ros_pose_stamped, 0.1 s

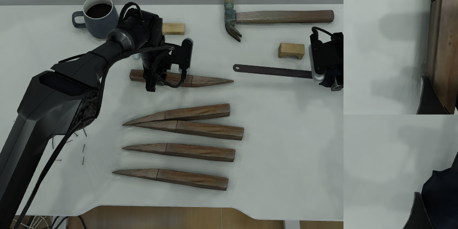R 437 -356 63, 1 2 -100, 99 13 1, 47. L 471 56 19, 3 -10 -99, -99 16 -4, 27. Camera -5 0 842, 41 3 -91, 0 -100 -3
right_pose: {position: {x: 0.4369, y: -0.3560, z: 0.0633}, orientation: {x: -0.661, y: -0.751, z: -0.008, w: 0.003}}
right_gripper: {position: 0.0470}
left_pose: {position: {x: 0.4707, y: 0.0563, z: 0.0195}, orientation: {x: 0.648, y: -0.760, z: 0.046, w: 0.022}}
left_gripper: {position: 0.0272}

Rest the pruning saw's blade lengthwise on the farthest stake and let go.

right_pose: {position: {x: 0.4369, y: -0.3560, z: 0.0632}, orientation: {x: -0.661, y: -0.751, z: -0.008, w: 0.003}}
right_gripper: {position: 0.0028}
left_gripper: {position: 0.0486}
